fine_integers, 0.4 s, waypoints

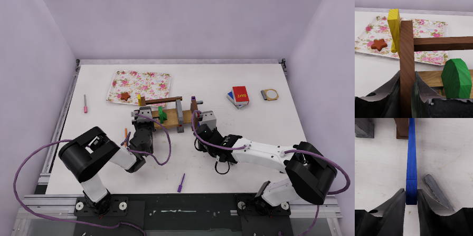R 251 -92 62, 71 12 -69, 18 -98 0, 14. L 348 154 124, 99 10 2, 10 -99 0, 14. Camera -189 24 952, 53 -1 -85, 0 -100 0
25075,-9217,6151,-28190,-2502,-12013,1429,34788,15400,12412,-21508,-1169,-21866,1436

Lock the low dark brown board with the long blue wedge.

25969,-9131,6069,-28060,-2865,-11964,0,34685,15309,12357,-21582,-1278,-21925,0
